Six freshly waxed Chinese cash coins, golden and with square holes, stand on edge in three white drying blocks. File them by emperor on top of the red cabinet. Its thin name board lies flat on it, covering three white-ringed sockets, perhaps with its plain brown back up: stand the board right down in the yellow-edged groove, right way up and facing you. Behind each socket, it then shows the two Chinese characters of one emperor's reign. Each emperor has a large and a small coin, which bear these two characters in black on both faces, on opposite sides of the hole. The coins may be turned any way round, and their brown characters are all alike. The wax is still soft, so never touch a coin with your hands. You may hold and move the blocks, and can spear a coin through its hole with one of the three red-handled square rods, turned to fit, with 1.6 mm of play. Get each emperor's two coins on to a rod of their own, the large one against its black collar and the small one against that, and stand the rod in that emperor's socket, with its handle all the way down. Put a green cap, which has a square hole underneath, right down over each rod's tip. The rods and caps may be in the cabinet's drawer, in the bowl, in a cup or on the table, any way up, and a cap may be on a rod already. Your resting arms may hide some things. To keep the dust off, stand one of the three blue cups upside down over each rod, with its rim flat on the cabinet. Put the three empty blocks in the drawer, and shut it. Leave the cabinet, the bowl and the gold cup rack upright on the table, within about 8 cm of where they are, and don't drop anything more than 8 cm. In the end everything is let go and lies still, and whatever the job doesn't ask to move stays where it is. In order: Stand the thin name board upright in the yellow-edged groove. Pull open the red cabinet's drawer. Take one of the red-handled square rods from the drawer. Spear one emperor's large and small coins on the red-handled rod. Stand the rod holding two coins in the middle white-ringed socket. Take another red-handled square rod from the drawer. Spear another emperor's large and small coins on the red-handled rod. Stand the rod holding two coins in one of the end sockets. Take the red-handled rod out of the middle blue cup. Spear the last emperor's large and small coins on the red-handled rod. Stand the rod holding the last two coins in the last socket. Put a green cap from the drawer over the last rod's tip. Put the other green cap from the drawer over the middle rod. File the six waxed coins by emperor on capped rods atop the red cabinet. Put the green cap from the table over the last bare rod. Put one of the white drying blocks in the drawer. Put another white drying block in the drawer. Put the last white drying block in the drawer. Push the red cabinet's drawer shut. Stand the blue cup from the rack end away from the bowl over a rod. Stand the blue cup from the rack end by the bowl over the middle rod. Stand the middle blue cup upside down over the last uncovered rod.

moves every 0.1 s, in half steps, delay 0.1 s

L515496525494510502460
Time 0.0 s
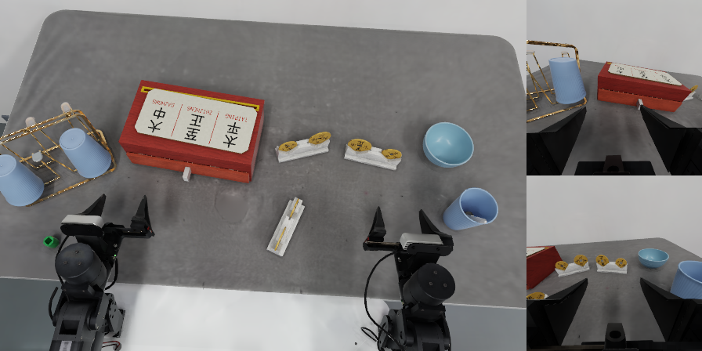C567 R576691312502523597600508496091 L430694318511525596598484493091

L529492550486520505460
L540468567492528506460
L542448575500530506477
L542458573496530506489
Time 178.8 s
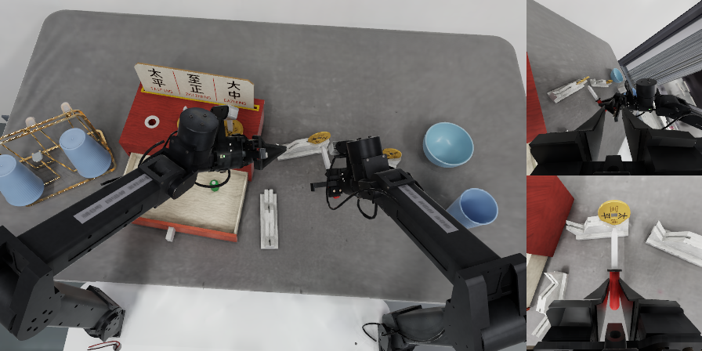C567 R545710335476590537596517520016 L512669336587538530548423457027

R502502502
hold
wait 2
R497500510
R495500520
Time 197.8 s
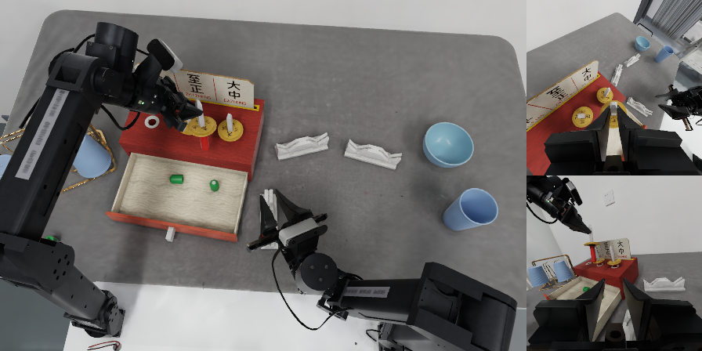C567 R506681316456502590588521543032 L467658352565572525555479419010

L436492532518500503491
L436496532518500501491
L438502532516500501491
L438508534516500501491
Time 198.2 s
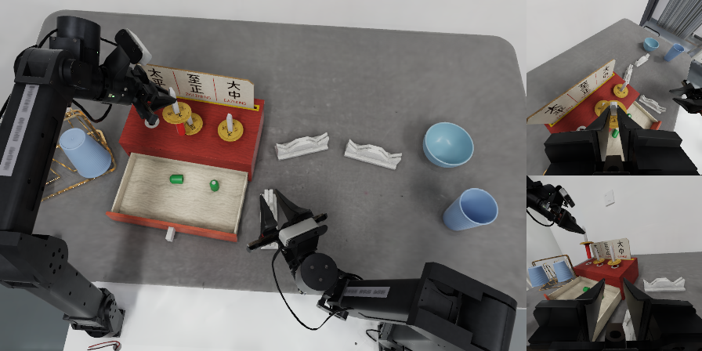C567 R506681316456502590588521543032 L454657358563570534557488419010

L438516534516500503491
L442518533516500503491
L464512524512500501491
L471512520510502501491
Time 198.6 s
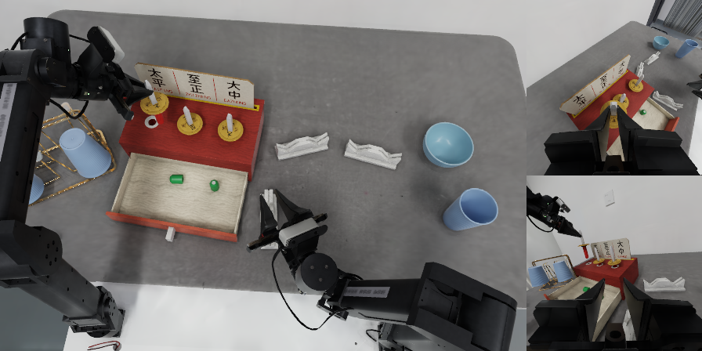C567 R506681316456502590588521543032 L444660363561568541559495419010

L473514518508502500491
L469516518508500500491
L477514515506500500491
L489516509
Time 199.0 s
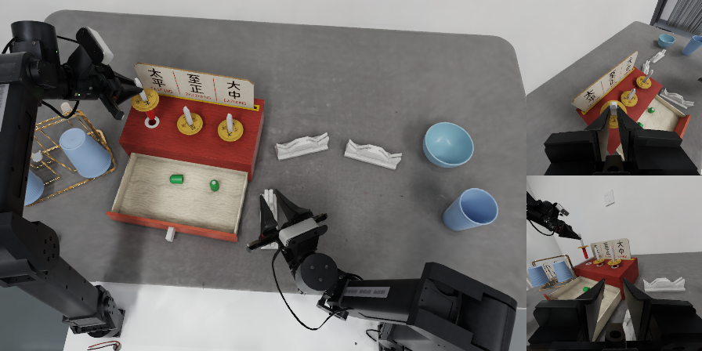C567 R506681316456502590588521543032 L440662365561566544559499419010

L498518506
L498520506
L498518506
L498518506
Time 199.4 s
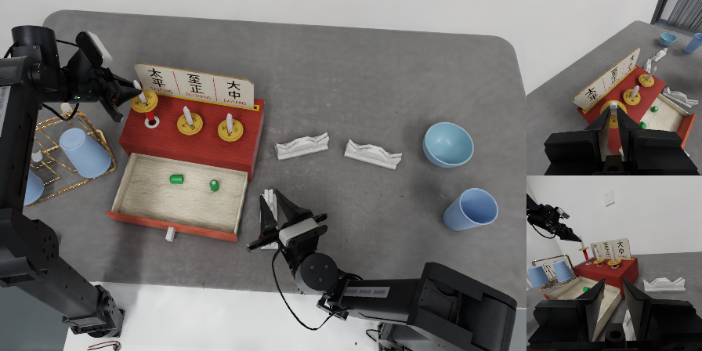C567 R506681316456502590588521543032 L439665366561566543559499419010

L496518504
L496514504
L498508504
L500504504
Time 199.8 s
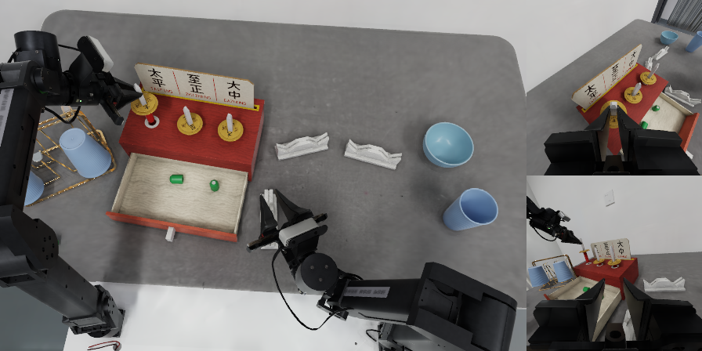C567 R506681316456502590588521543032 L439667366561566544559499419010

L502504502
L502504502
hold
hold
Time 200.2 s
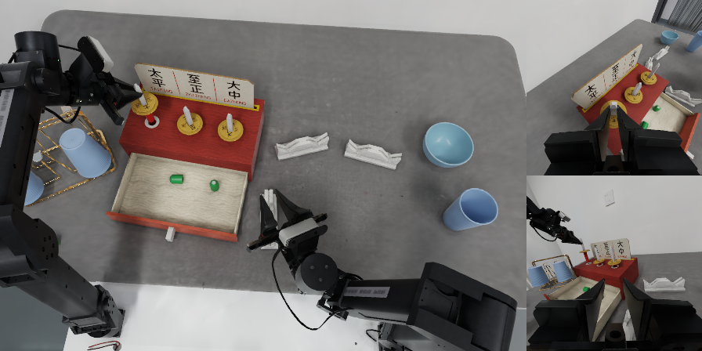C567 R506681316456502590588521543032 L439667366561566544559499419010

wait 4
L500506500498500504491
L500512500496500508491
L498516500496500508491
L496518500498498506491
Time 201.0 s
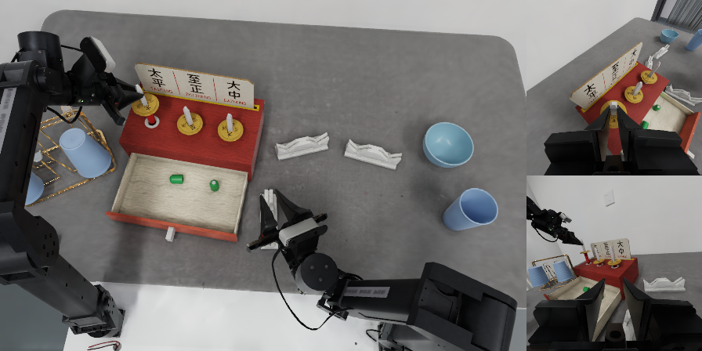C567 R506681316456502590588521543032 L439669366561567542558499418010

L494514500
L494514500
L496514500
L496512498
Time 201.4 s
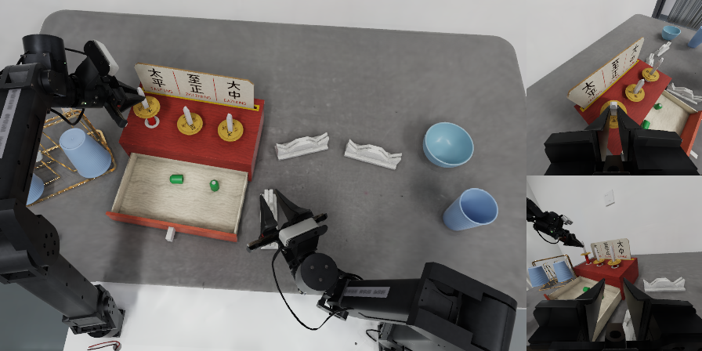C567 R506681316456502590588521543032 L439672366560568542558499418010

L496512498
L496512498
L496510498
L496510498
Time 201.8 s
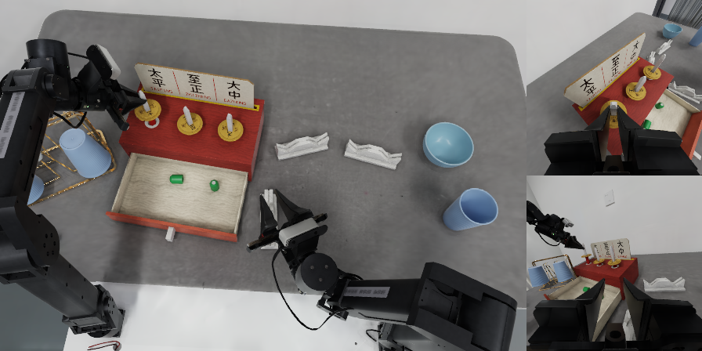C567 R506681316456502590588521543032 L439674366560568542558499418010

L496512498
L496510498
L498510500
L498512500
